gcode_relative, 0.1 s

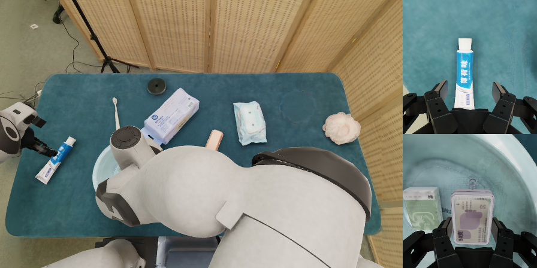R 271 196 57, -14 12 -98, -62 -78 -1, 55. L 361 528 123, 2 0 -100, -48 -88 -2, 66. Camera 140 -24 854, 37 1 -93, 3 -100 0

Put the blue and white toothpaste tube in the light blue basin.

T1 G91 G1 X0.0 Y0.0 Z-0.5 A0.0 B0.0 C0.0 S15.4
T2 G91 G1 X0.1 Y0.8 Z-1.0 A-0.1 B0.1 C0.0 S66.4
